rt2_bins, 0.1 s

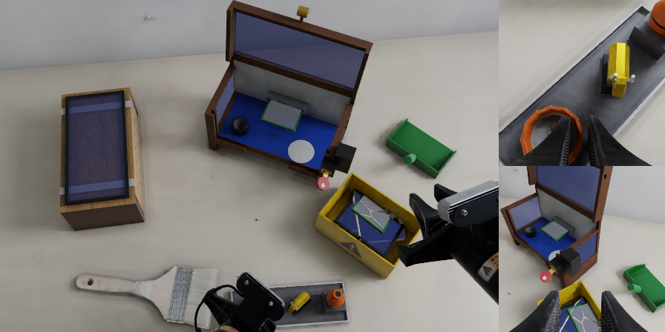R 261 -236 274, 85 22 -48, 24 -97 -1, 30. L 192 -19 26, 43 -48 -77, -75 -66 0, 14. Camera 4 33 950, 44 -6 -89, -13 -99 0

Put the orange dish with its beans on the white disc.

0 128 128 128 128 128 128 176 128 128 128 128 127 128 255
